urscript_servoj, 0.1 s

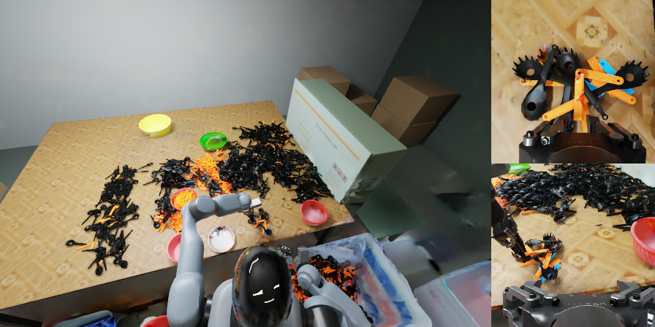R joints -79 33 12 138 65 -27 44, 409 -200 171, 78 14 -60, 15 -99 -2, 103. L joints -33 -81 105 -62 -88 30 24, 586 -14 39, 10 -28 -95, -94 -35 0, 24. Camera -109 45 1310, 70 2 -71, 7 -100 3
servoj([-1.3765, 0.5727, 0.2091, 2.3999, 1.1406, -0.4639, 0.7718]) # right
rq_move(0) # right
servoj([-0.5815, -1.4073, 1.8396, -1.0805, -1.5294, 0.5215, 0.4261]) # left
rq_move(196) # left

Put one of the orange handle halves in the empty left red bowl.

servoj([-0.5892, -1.4196, 1.8652, -1.0796, -1.5495, 0.5073, 0.4236]) # left
